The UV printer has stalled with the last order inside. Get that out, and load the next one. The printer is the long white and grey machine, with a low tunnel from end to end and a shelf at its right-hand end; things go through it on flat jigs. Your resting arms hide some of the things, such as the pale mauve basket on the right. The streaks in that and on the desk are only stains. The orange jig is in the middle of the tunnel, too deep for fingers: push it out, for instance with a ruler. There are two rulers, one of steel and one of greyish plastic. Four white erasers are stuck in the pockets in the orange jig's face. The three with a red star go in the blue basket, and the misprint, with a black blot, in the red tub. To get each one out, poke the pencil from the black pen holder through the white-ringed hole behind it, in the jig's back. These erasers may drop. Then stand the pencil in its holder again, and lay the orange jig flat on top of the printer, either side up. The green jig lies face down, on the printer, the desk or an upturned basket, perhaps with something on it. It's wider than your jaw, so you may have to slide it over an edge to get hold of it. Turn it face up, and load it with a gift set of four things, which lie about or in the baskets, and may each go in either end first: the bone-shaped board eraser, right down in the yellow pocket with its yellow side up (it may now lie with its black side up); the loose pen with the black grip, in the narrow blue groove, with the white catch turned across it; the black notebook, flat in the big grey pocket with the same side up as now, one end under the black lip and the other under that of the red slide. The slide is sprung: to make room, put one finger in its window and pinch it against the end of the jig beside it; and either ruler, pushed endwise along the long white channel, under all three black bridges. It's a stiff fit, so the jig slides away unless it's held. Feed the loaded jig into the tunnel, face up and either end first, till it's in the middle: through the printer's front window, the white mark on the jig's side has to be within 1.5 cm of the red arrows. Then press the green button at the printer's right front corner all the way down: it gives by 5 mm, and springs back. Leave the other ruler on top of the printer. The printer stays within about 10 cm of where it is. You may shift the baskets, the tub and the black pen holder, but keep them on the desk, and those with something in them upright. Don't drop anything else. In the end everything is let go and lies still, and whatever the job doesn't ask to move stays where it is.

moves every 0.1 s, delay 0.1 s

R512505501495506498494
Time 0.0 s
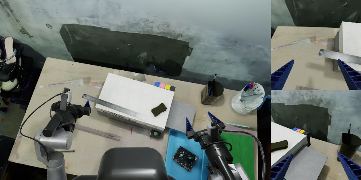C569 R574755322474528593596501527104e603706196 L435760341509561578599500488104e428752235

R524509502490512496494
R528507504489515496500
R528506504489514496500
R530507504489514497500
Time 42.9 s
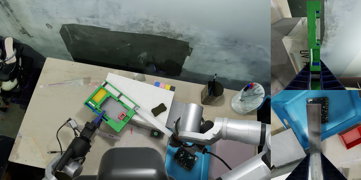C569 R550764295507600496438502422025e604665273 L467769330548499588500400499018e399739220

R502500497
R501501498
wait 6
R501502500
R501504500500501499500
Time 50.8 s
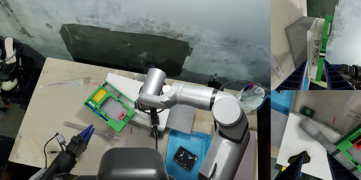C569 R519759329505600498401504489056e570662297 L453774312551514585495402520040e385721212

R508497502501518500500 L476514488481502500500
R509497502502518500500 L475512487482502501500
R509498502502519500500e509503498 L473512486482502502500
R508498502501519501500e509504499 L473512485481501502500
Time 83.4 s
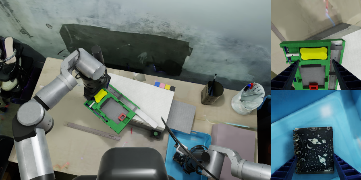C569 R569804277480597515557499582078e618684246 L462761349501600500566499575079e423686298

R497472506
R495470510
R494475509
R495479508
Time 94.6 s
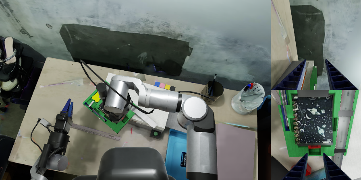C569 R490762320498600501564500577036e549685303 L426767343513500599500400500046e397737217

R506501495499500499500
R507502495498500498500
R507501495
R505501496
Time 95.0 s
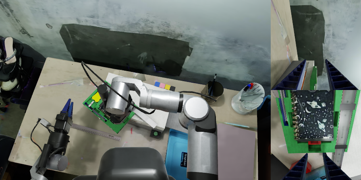C569 R492763318500600500564500577036e550685303 L426767343513500599500400500046e397737217

R503501498499523500500
R502501499499546500500
R501500500500552500500
R500500500500552500500
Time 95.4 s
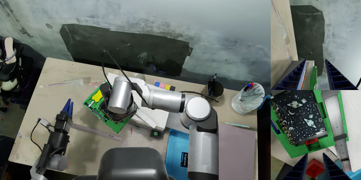C569 R493763318500600500594500533036e552685303 L426767343513500599500400500046e397737217

R500500499500551500500
R501500499499551500500
R500499499499551500500
R500499500500552500500
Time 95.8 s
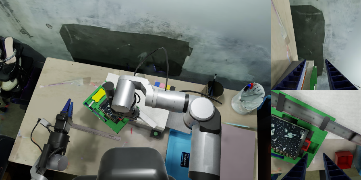C569 R493763317501600499590499457036e555686303 L426767343513500599500400500046e397737217

R500500499500529500500
R501500500500506501500e504506499
Re502506500
hold
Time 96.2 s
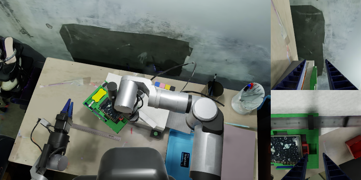C569 R493763317500600499577500436036e557687302 L426767343513500599500400500046e397737217

hold
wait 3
R498506501
R495512502501501499500
R496514500
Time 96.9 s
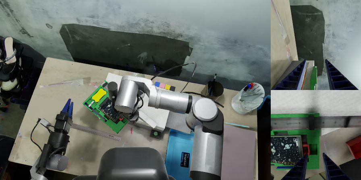C569 R493764318500600500577500436036e557688302 L426767343513500599500400500046e397737217

R498512499
R500511500
R500511499
R501507498500500500489
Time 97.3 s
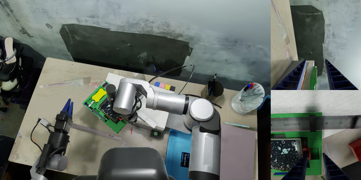C569 R492769318500600500576500435036e555690302 L426767343513500599500400500046e397737217

R502503497500500500489
R503501497500500500483
R504501497500500500488
R504501497500500500485
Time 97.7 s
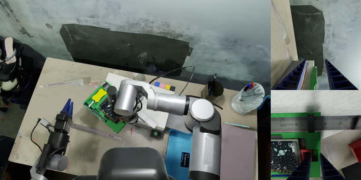C569 R493770317500600500577500436020e556691302 L426767343513500599500400500046e397737217

R503501498500500500490
R502501499499501500495
hold
R500501500500501500506
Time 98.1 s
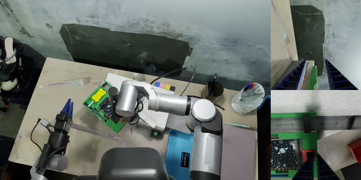C569 R494770317500600500577500436009e557691302 L426767343513500599500400500046e397737217

R499501501500500500506
R498501502500500499515
R497501502500500499511
R497501502500500500516
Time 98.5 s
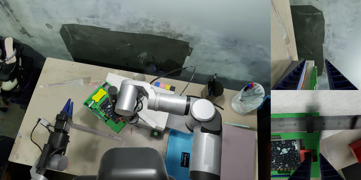C569 R493770317500600500576500435022e557690302 L426767343513500599500400500046e397737217

R497500502500500500511
R498483501500500500506
R498465500
R498473501
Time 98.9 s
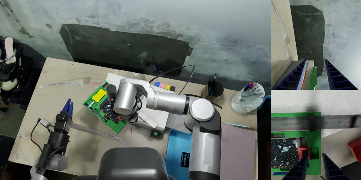C569 R493766318501600500577500436035e556689302 L426767343513500599500400500046e397737217

R498491500
hold
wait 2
R500500503499508499500
R499500508499516500500
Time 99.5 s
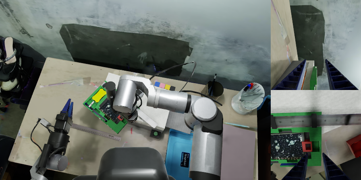C569 R492761318500600500575500434035e556686302 L426767343513500599500400500046e397737217

R498499511500518500500
R498498511500518500500
R498498511500518500500
R498498511500518500500
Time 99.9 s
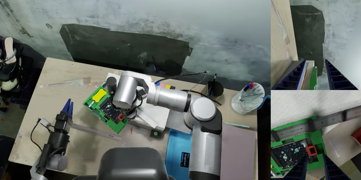C569 R492761323501600499552499415035e555686303 L426767343513500599500400500046e397737217

R497498511500518500500
R497498511501518501500
R497498511501518501510
R498498512500518500510
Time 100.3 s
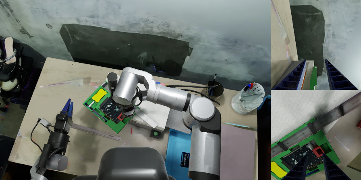C569 R492761327500600499528499404039e554686303 L426767343513500599500400500046e397737217

R498498513500518500505
R497497512501518500500
R498497511501518500500
R497498511500518500500
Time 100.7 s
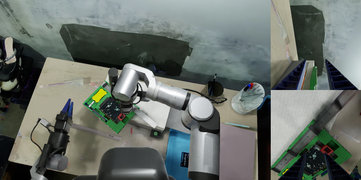C569 R491760331501600499504499400044e553685303 L426767343513500599500400500046e397737217

R498499512500518500500
R498498512501518500500
R498498511501517500500
R497498511500517500500
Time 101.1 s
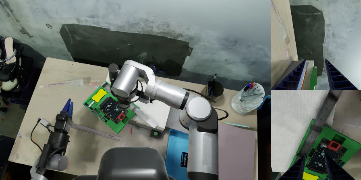C569 R491759336501600499475500403044e550685303 L426767343513500599500400500046e397737217

R497498512500518500500
R498498512501519500500
R498498511501518500500
R498498511500518500500
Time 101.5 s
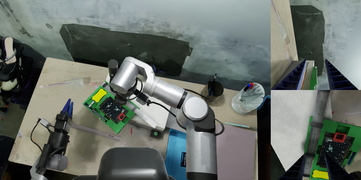C569 R491759340501600499452500412044e548685303 L426767343513500599500400500046e397737217

R498502508500512500500
R499505505501506500500
R500507503501504500500
R500508502500503500500
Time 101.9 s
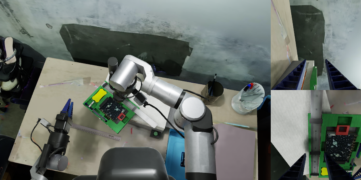C569 R490760342500600500439500421044e546685303 L426767343513500599500400500046e397737217

R500507502500503500500
R500507502500503500500
R500505501
R500503501
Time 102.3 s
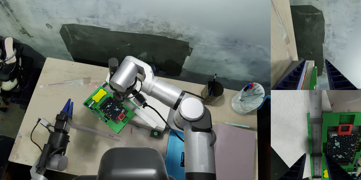C569 R490762343500600499436500423044e546686303 L426767343513500599500400500046e397737217

hold
hold
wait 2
R499508500
R498514500
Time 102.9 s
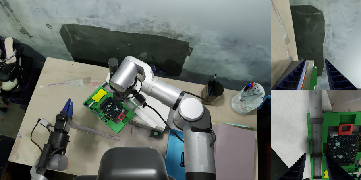C569 R490763344500600500436500423044e545687303 L426767343513500599500400500046e397737217

R499519499
R500518500
R501512499
R501505500
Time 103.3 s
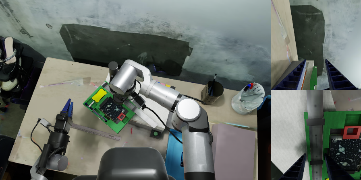C569 R490770343500600500436500423044e545690302 L426767343513500599500400500046e397737217

R500502500
R500502500500501500460
R500501500500501500460
R500500500500500500466
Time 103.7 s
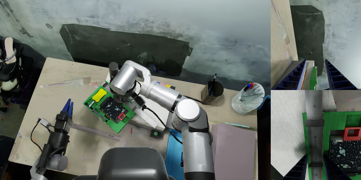C569 R490771343500600499436500423036e545691302 L426767343513500599500400500046e397737217

R500500500500500500465
R500500500500500500465
R500495500
R500489500
R499485500
R498483501
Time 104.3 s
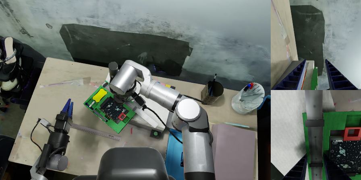C569 R490768343501600499436500423036e545690302 L426767343513500599500400500046e397737217

R498489501
R498494501
R499497500
R499497500
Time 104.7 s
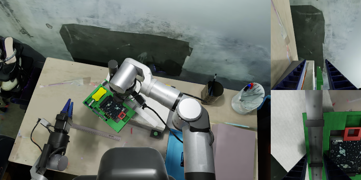C569 R490766343501600499436500423036e545688302 L426767343513500599500400500046e397737217

R499497500
R499497501
R498498500
R498498500
R498497500
R498497500
R498497500
R498498500
R498498500
R499498500
R499498500
R499498500
R499498500
R499498500
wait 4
R515500500500499500490
R530500499500497500490
R538501498500496499490
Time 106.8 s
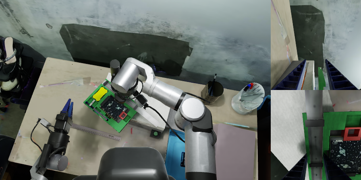C569 R494765343500600500437500423036e549688303 L426767343513500599500400500046e397737217

R521501497500496500490
R521501497500497500490
R529501497500496500490
R538501498500496500490
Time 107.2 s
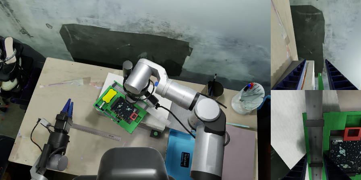C569 R505765342501600500440501420036e560687302 L426767343513500599500400500046e397737217

R521501498500497500490
R521501498500497500490
R528501497500495500490
R538501498500496500490e531505490
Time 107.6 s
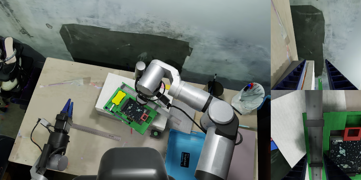C569 R516765341501600500445501417036e570687299 L426767343513500599500400500046e397737217

R521501498e518506493
R522501499499498500490
R529500498500496500490
R538501498500496500490
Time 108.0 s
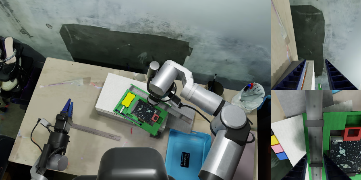C569 R528764340501600500448500414036e579687296 L426767343513500599500400500046e397737217

R522501497
R521501498500498500490
R528501498500496500490
R538501499500496499490
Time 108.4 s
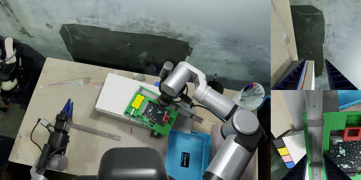C569 R541764339501600500453501412036e588686291 L426767343513500599500400500046e397737217

R522501498
R522501498500498500490
R529501498499496501490
R539501498499497500490e519502484
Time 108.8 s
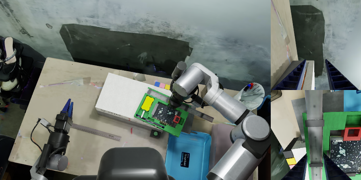C569 R550764338501600500457501410036e594685287 L426767343513500599500400500046e397737217

R522501499e511504490
R523501499500498500490
R530500499500496500490
R540501498500497499490
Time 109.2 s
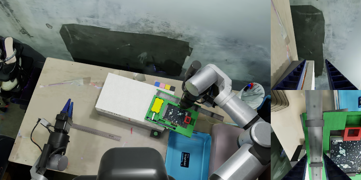C569 R562764337500600500462500408036e599685282 L426767343513500599500400500046e397737217

R522501498
R523501498500498500490
R529501498500496501490
R540501498500497499490
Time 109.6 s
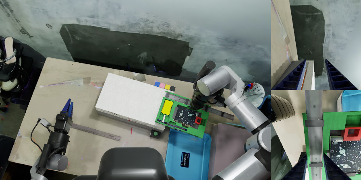C569 R573764336500600500466500406036e603683277 L426767343513500599500400500046e397737217

R523501499
R522506498
R527511496500498501490
R526510495
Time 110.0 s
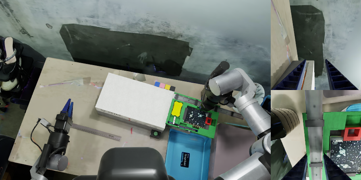C569 R584765336501600501469501405036e606682274 L426767343513500599500400500046e397737217

R509516498
R499522500
R499524498
R501514498
